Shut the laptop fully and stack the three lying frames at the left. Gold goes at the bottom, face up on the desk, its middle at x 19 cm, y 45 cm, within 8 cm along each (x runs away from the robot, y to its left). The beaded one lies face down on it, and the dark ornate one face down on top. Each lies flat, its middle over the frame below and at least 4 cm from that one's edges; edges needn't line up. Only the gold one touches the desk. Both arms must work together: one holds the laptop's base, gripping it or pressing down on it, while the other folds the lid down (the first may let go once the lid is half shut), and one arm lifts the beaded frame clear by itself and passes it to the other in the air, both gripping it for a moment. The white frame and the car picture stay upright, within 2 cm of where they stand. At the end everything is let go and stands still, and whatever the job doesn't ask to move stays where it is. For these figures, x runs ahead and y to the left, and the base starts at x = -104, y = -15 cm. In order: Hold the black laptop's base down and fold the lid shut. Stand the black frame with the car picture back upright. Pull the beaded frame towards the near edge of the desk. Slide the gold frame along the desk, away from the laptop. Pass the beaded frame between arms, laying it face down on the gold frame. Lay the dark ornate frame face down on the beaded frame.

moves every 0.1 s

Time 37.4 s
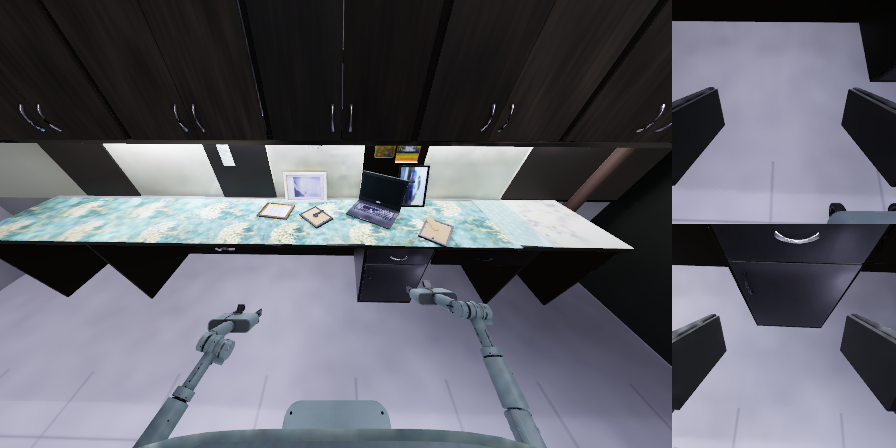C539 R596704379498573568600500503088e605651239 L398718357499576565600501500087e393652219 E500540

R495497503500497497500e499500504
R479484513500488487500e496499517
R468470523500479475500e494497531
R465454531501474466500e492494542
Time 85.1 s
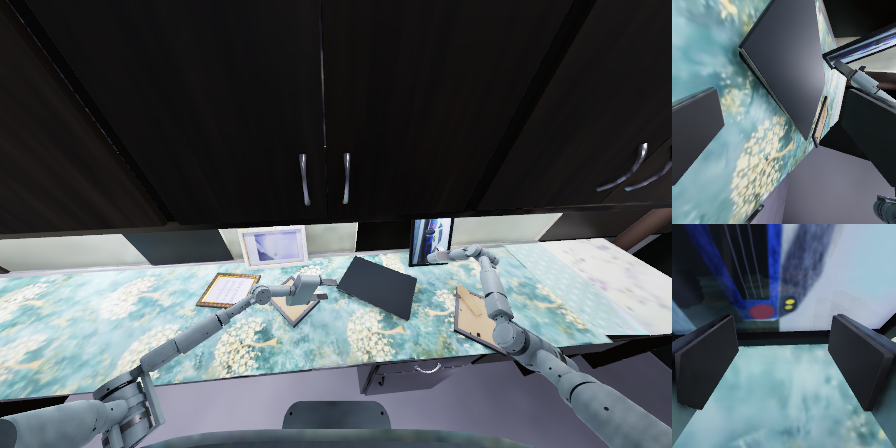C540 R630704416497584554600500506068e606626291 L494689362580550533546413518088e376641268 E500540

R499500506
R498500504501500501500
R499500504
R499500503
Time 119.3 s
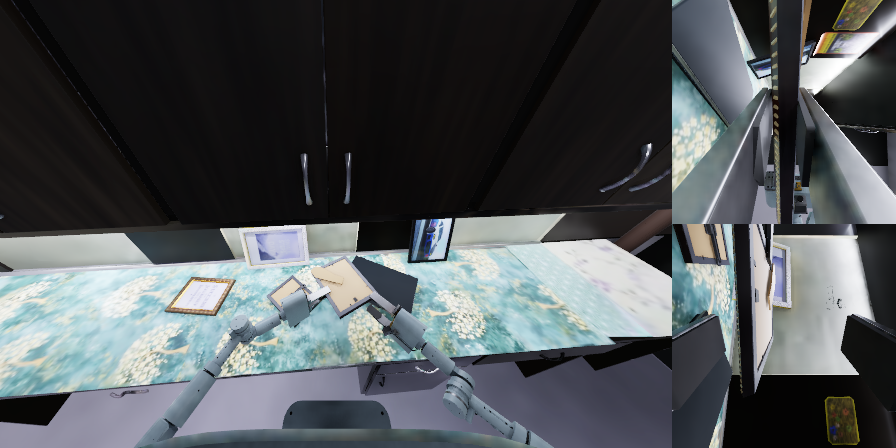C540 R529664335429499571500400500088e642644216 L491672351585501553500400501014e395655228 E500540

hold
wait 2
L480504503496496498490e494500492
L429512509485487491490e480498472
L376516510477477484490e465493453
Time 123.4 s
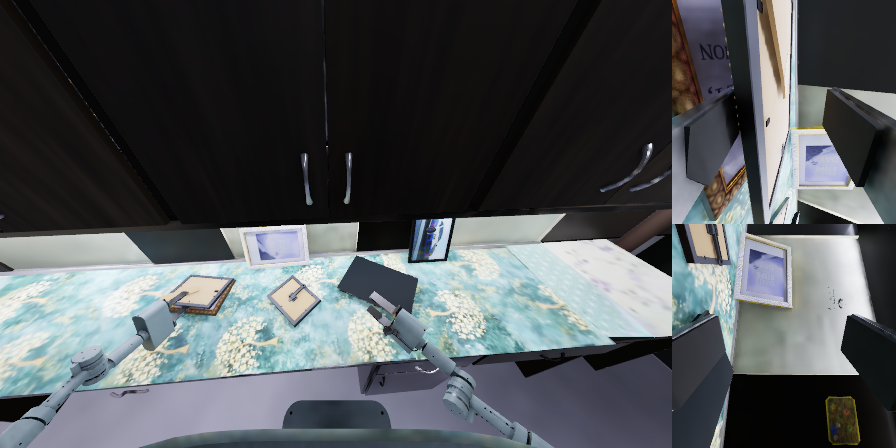C540 R530664335429500571500400500088e642644216 L333697355508537592503407537064e343632205 E500540

L501500500497501500514
L502500500497501500518
L500500501496500501515
L500502495490501502500
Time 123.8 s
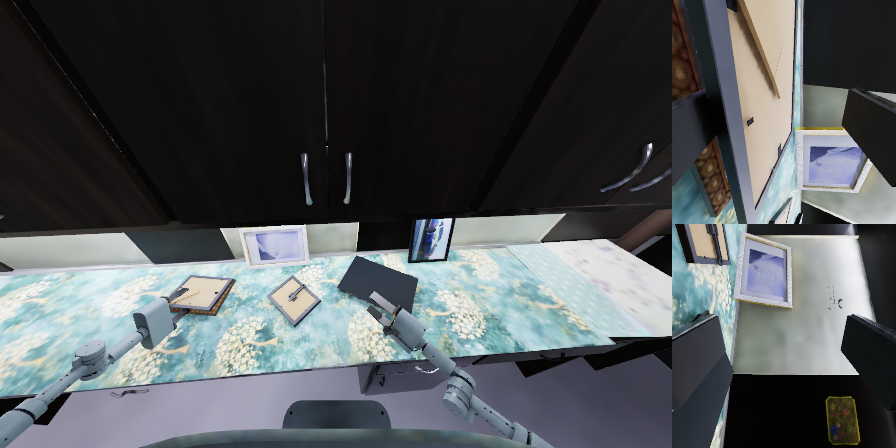C540 R530664335429500571500400500088e642644216 L333697355508544590503410543088e332620210 E500540

L501504489484501502500
L499505486482502503500
L500505486482502503500
L498500495490501502500
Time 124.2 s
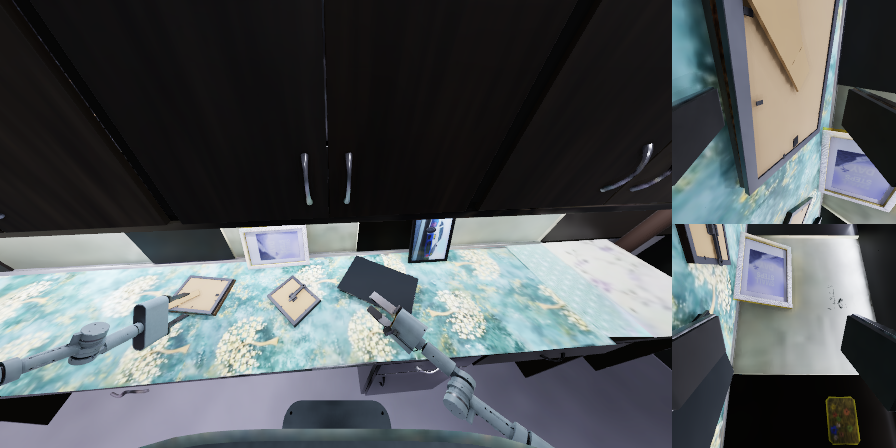C540 R530664335429500571500400500088e642644216 L333699351507564577505423563088e310585232 E500540

L497493498494501502500
L499493494492500501500
L498489496494500501500
L498484501
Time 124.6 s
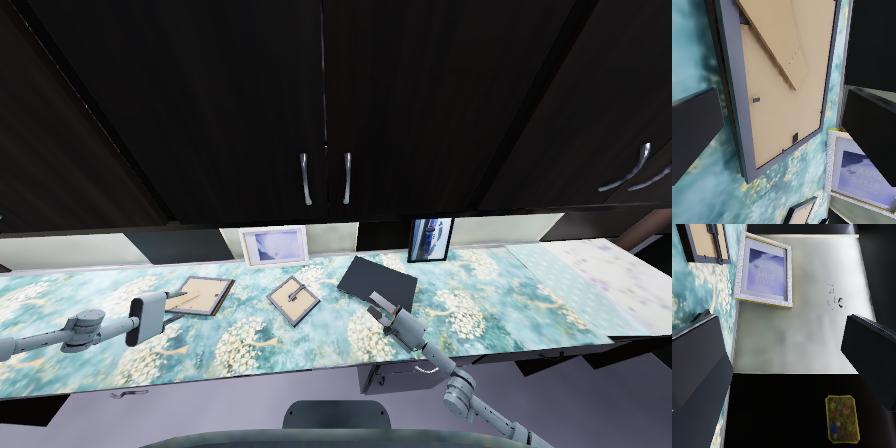C540 R530664335429500571500400500088e642644216 L332695349507570571506429570088e308572241 E500540

L499486500
L500488498
L499487498
L499487498
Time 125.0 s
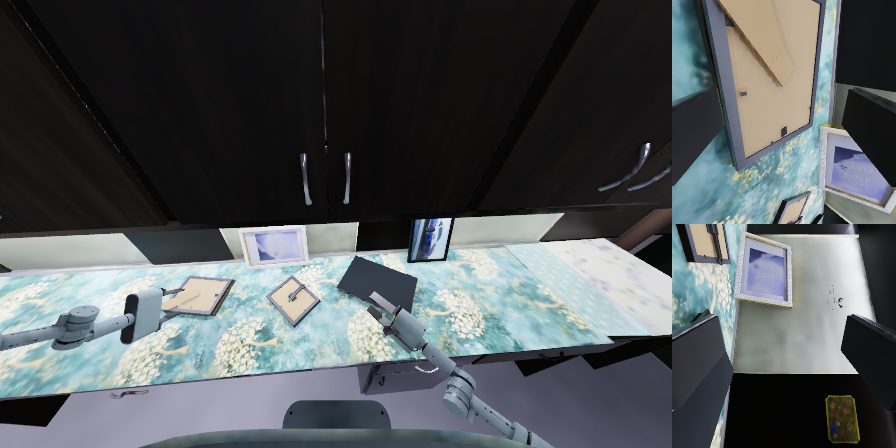C540 R530664335429500571500400500088e642644216 L332689348507570571506429570088e308566242 E500540

L499493499
Le500495504
hold
hold
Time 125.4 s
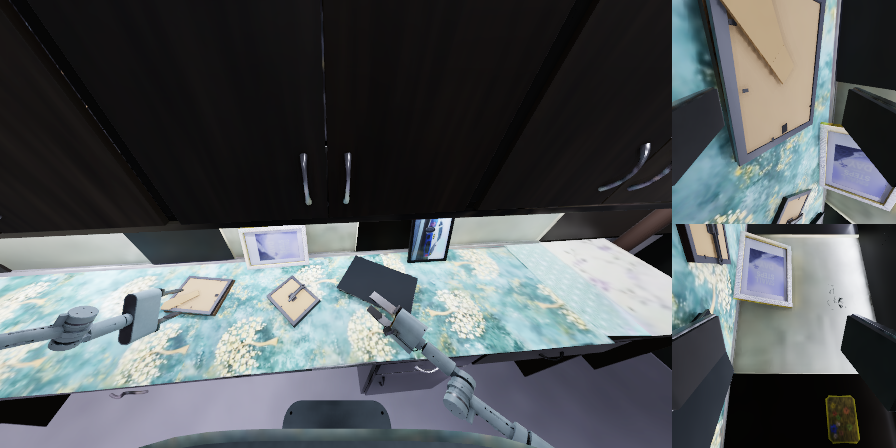C540 R530664335429500571500400500088e642644216 L333689348507571571506429570088e308564243 E500540

hold
hold
hold
hold
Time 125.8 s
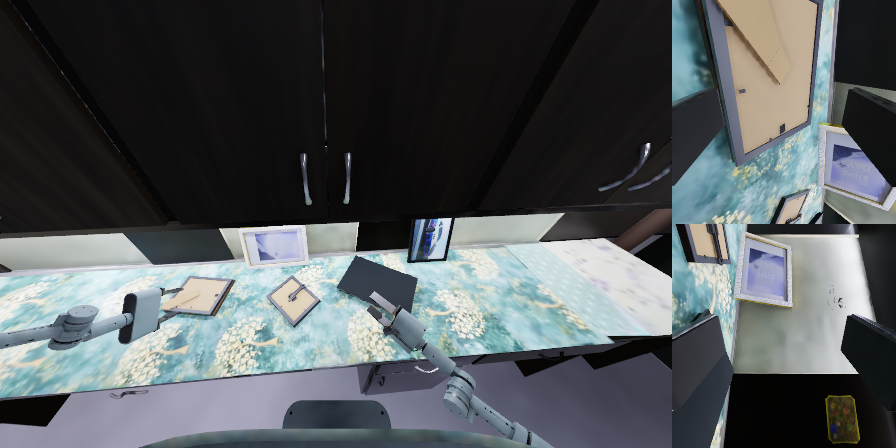C540 R530664335429500571500400500088e642644216 L333688348507570571506429570088e308564243 E500540

hold
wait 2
L505500502500502499500e500502500
L519501507501506498500e500508500
L538501513502512496500e501517501
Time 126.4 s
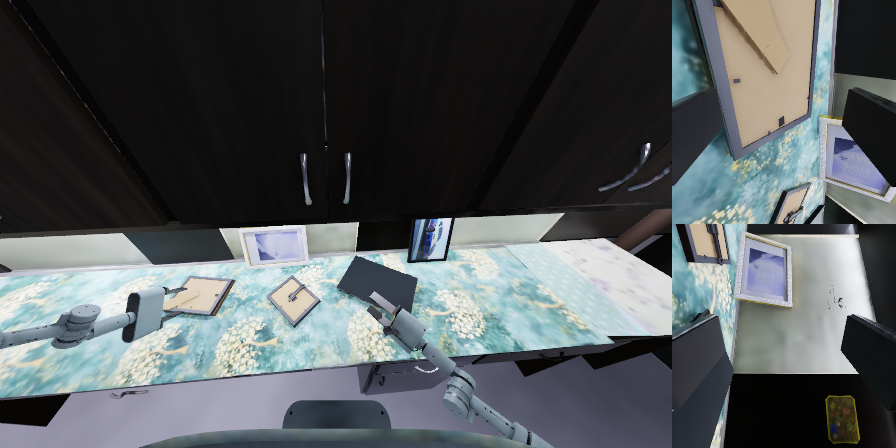C540 R530664335429500571500400500088e642644216 L339689350513570571510428569088e308567243 E500540

L556500517503518494500e503525502
L571498520503522494500e506532506
L583497520503526495500e509536513
L590492520504530495500e513539518
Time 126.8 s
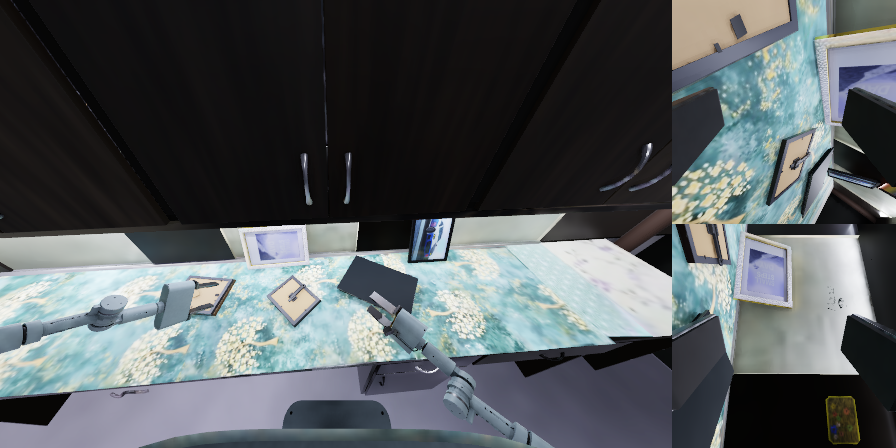C540 R530664335429500571500400500088e642644216 L371689356544565562528425559088e311579248 E500540

L593493514505533499500e518538526
L589491512505533502500e522533534
L581490508504533505500e525527539
L571491507504531508500e528521542
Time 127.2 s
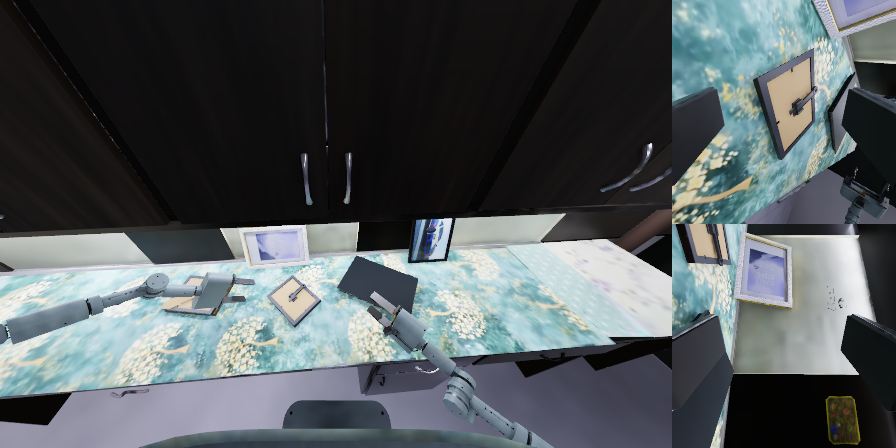C540 R530664335429500571500400500088e642644216 L407686359566566536557425533088e320592262 E500540

L557490509504528510500e528513543
L544490509504525511500e527508540
L531490511505520511500e524502534
L521492509504514509500e518500525
